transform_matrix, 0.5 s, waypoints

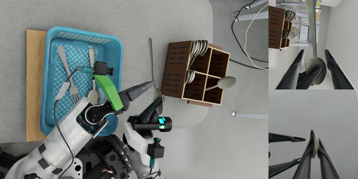R 248 -129 246, 72 -8 69, -9 -100 -2, 7. L 296 -98 235, 43 -90 8, 10 13 99, 35. Camera 312 193 716, -5 -47 -88, -1 -88 48
right matrix: -0.686 -0.092 0.722 0.248 0.049 -0.996 -0.080 -0.129 0.726 -0.020 0.688 0.246; gripper: 0.007
left matrix: 0.899 0.099 0.426 0.296 0.413 0.130 -0.902 -0.098 -0.145 0.987 0.076 0.235; gripper: 0.035

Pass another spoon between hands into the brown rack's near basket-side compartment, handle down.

right matrix: -0.213 0.067 0.975 0.286 0.127 -0.987 0.096 -0.202 0.969 0.144 0.202 0.293; gripper: 0.000
left matrix: 0.920 -0.159 0.358 0.280 0.352 -0.065 -0.934 -0.072 0.172 0.985 -0.004 0.245
